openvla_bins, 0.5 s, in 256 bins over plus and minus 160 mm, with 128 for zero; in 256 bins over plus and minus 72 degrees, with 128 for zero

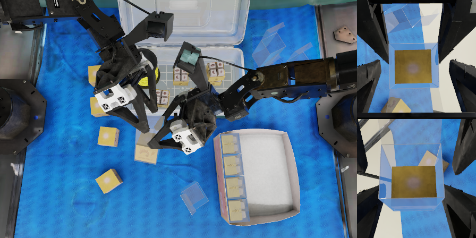R -39 29 481, -83 40 39, 13 -54 83, 50. L -57 -9 459, 45 79 42, -13 53 -84, 62. Camera 678, 0 -20 -98

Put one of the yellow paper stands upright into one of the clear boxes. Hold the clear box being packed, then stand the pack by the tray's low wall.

127 128 127 129 128 127 162 113 102 111 128 129 129 255
